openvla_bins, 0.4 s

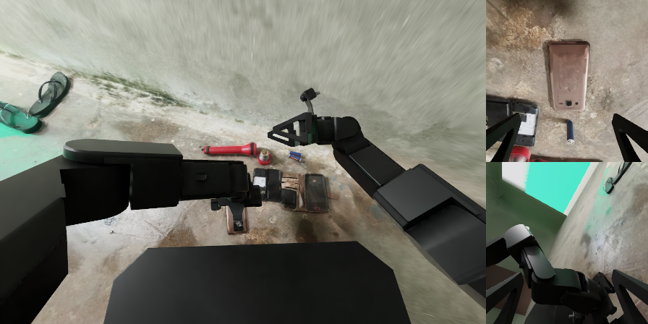R 79 -73 540, -100 4 -1, -1 0 100, 95. L -21 134 687, -1 51 86, -100 7 -5, 99. Base. Camera 766, -1 -49 -87

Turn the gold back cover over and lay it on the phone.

128 128 128 128 128 128 243 127 127 128 128 128 127 255 128 128 128
